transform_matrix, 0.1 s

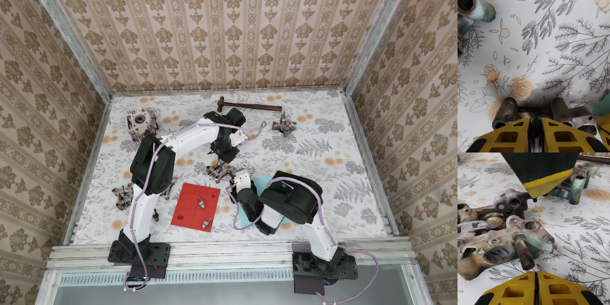R 288 0 29, 85 42 -32, 44 -90 -1, 0. L 359 34 68, 10 -9 -99, -69 -72 0, 6. Camera -152 -30 946, 52 6 -85, 7 -100 -3
right matrix: 0.289 0.443 0.849 0.288 0.132 -0.896 0.423 0.000 0.948 -0.010 -0.317 0.029; gripper: 0.000
left matrix: 0.716 -0.691 0.097 0.359 -0.686 -0.722 -0.088 0.034 0.131 -0.004 -0.991 0.068; gripper: 0.006

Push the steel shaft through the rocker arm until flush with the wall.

right matrix: 0.287 0.444 0.849 0.288 0.135 -0.896 0.423 0.000 0.948 -0.007 -0.317 0.029
left matrix: 0.684 -0.723 0.092 0.359 -0.718 -0.690 -0.085 0.035 0.125 -0.008 -0.992 0.067; gripper: 0.000
